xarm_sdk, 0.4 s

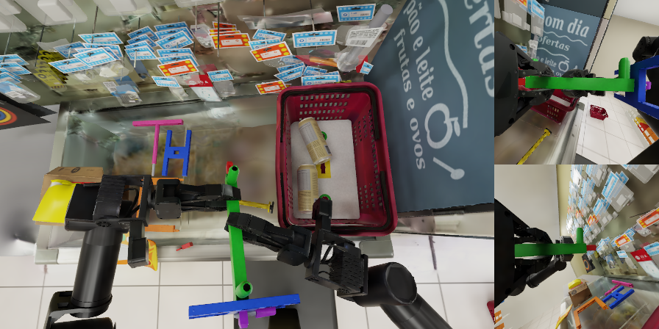R 302 93 360, 35 92 19, -34 31 -89, 29. L 355 94 340, 4 -94 -35, -35 31 -88, 30. Camera 296 -6 882, 24 12 -96, -1 -99 -13
right.set_servo_cartesian([301.8, 92.7, 359.7, -78.2, 24.7, -15.6])
right.set_gripper_position(237)
left.set_servo_cartesian([354.6, 93.8, 340.2, -111.4, -18.3, -170.8])
left.set_gripper_position(244)

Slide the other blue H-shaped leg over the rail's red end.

right.set_servo_cartesian([302.0, 92.8, 358.6, -78.4, 24.7, -15.7])
right.set_gripper_position(0)
left.set_servo_cartesian([354.6, 93.9, 340.2, -111.8, -18.2, -170.7])
left.set_gripper_position(398)
